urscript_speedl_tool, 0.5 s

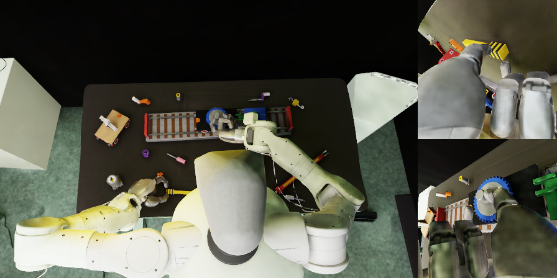R 27 1163 483, -38 34 86, 91 0 41, 32, tips -33 -76 200, -29 -113 199, -15 -76 99, 4 -80 92, 22 -87 79. L -189 1275 211, 62 78 -4, -15 17 97, 29, tips -34 85 195, -32 122 194, -12 79 97, 5 80 91, 24 86 80. Camera 1301, -1 95 32, 100 1 0

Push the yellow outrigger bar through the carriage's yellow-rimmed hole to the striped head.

speedl(in_tool([0.000, 0.000, 0.000, 0.00, 0.00, 0.00]), a=5) # right
rq_move(163) # right
set_thumb([0.000, 0.000, 0.000]) # right
set_index([0.000, 0.000, 0.000]) # right
set_middle([0.000, 0.000, 0.000]) # right
set_ring([0.000, 0.000, 0.000]) # right
set_little([0.000, 0.000, 0.000]) # right
speedl(in_tool([0.001, 0.002, 0.014, 0.00, 0.00, 0.00]), a=5) # left
rq_move(172) # left
set_thumb([0.000, 0.000, 0.000]) # left
set_index([0.000, 0.000, 0.000]) # left
set_middle([0.000, 0.000, 0.000]) # left
set_ring([0.000, 0.000, 0.000]) # left
set_little([0.000, 0.000, 0.000]) # left
